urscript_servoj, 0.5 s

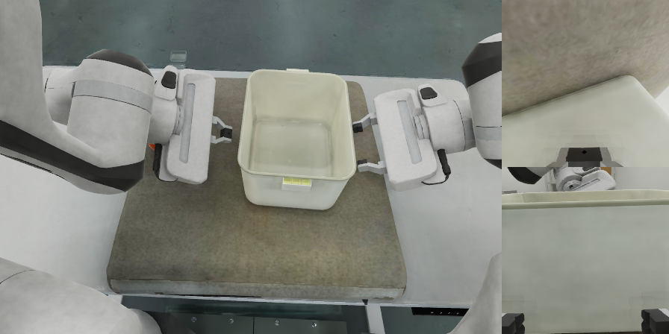R joints 77 -38 -91 -157 37 136 -86, 364 -154 68, -2 90 -43, 100 2 -1, 77. L joints -11 -10 7 -162 -91 126 37, 361 101 75, 22 -83 -50, 93 2 37, 0. Camera -16 25 549, 54 4 -84, 9 -100 1
servoj([1.3518, -0.6636, -1.5807, -2.7371, 0.6538, 2.3803, -1.5032]) # right
rq_move(5) # right
servoj([-0.1994, -0.1830, 0.1152, -2.8311, -1.5867, 2.2078, 0.6507]) # left
rq_move(255) # left

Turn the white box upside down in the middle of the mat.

servoj([1.4521, -0.6973, -1.6051, -2.7508, 0.7091, 2.4769, -1.5245]) # right
rq_move(0) # right
servoj([-0.2480, -0.1178, 0.0664, -2.8050, -1.7106, 2.2388, 0.7053]) # left
